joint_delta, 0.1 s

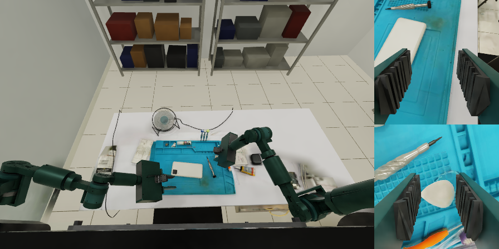R joints -89 94 90 -95 11 85 -59, 381 -164 45, 11 28 -96, 96 -27 3, 31. L joints 58 62 3 -111 -8 42 -35, 229 69 130, 11 -69 -71, -99 -16 1, 40. Torso joints 16. Base. Camera 61 -1 847, 56 0 -83, -1 -100 -1

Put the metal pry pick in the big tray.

R491511511494494477524497 L500500500500500500500499 B500500500
